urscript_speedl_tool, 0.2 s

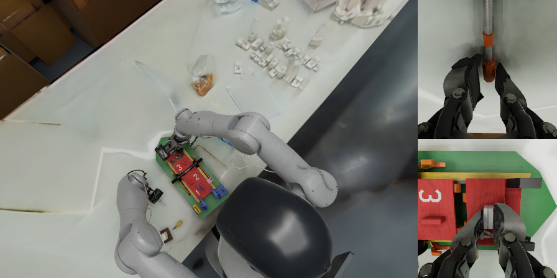R -180 1077 270, -39 87 -32, -64 -1 77, 11. L -354 1170 114, -16 98 12, -60 0 -80, 13. Camera 1186, 0 95 30, 100 0 0

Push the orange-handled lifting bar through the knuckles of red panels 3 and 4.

speedl(in_tool([0.000, 0.000, 0.000, 0.00, 0.00, 0.00]), a=5) # right
rq_move(255) # right
speedl(in_tool([0.009, 0.017, -0.093, -0.04, 0.01, -0.20]), a=5) # left
rq_move(255) # left
